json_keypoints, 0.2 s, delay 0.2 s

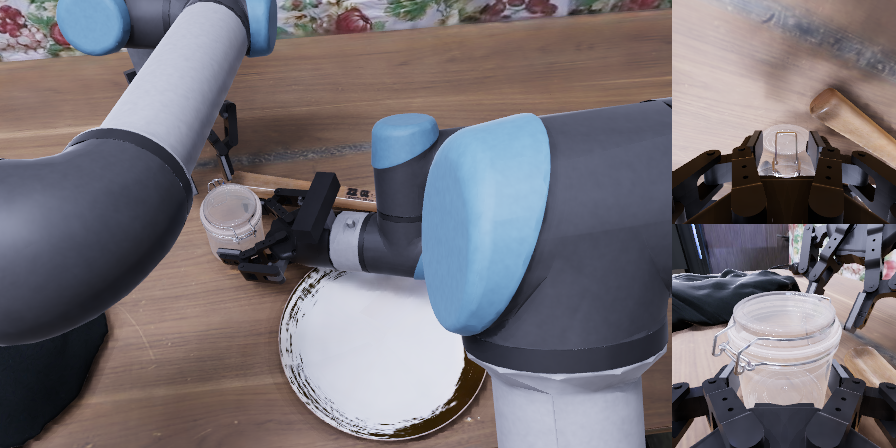R 621 120 31, 42 85 -31, 90 -44 0, 73. L 696 154 63, -49 -20 -85, 37 -93 0, 42. Camera 95 56 793, 56 -7 -82, -13 -99 0
{"right": {"points": [570.7, 17.3, 67.6, 579.0, 140.3, 30.7, 662.7, 99.5, 30.9]}, "left": {"points": [754.1, 177.8, 165.4, 707.2, 125.4, 63.3, 684.2, 182.9, 63.3]}}

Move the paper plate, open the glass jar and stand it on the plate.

{"right": {"points": [571.5, 17.5, 67.7, 590.4, 135.4, 30.7, 653.3, 104.6, 31.0]}, "left": {"points": [747.4, 174.4, 152.7, 700.7, 122.0, 50.6, 677.6, 179.3, 50.4]}}
